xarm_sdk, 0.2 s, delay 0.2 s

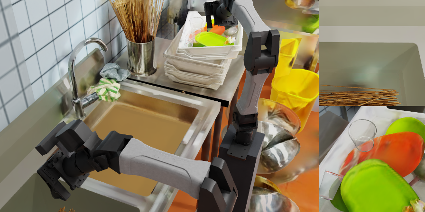R 225 -601 549, 47 -62 -63, -80 -61 0, 74. L 338 311 497, 76 1 -65, 2 -100 0, 72. Camera -166 816 1287, 33 -71 -62, -91 -42 0
right.set_servo_cartesian([225.5, -601.1, 548.9, -180.0, -50.7, -52.7])
right.set_gripper_position(850)
left.set_servo_cartesian([337.9, 310.7, 497.1, 179.7, -49.6, 1.2])
left.set_gripper_position(832)

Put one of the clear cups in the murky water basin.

right.set_servo_cartesian([298.8, -674.3, 509.9, -179.7, -58.6, -51.7])
left.set_servo_cartesian([337.8, 310.8, 497.1, 179.7, -49.6, 1.2])
left.set_gripper_position(840)
